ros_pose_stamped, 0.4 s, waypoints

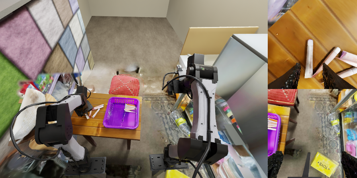R 276 -275 308, 43 0 -90, -1 -100 -1, 94. L 324 292 43, 23 20 -95, 64 -77 -1, 37. Camera -125 -19 810, 64 -4 -76, -5 -100 1
right_pose: {position: {x: 0.2756, y: -0.2754, z: 0.3075}, orientation: {x: -0.975, y: 0.004, z: -0.222, w: 0.002}}
right_gripper: {position: 0.0940}
left_pose: {position: {x: 0.3243, y: 0.2925, z: 0.0431}, orientation: {x: -0.929, y: -0.335, z: -0.144, w: 0.058}}
left_gripper: {position: 0.0373}

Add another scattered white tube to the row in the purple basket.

right_pose: {position: {x: 0.2754, y: -0.2754, z: 0.3075}, orientation: {x: -0.975, y: 0.005, z: -0.222, w: 0.002}}
left_pose: {position: {x: 0.3285, y: 0.3058, z: 0.0402}, orientation: {x: -0.929, y: -0.319, z: -0.174, w: 0.062}}
left_gripper: {position: 0.0387}
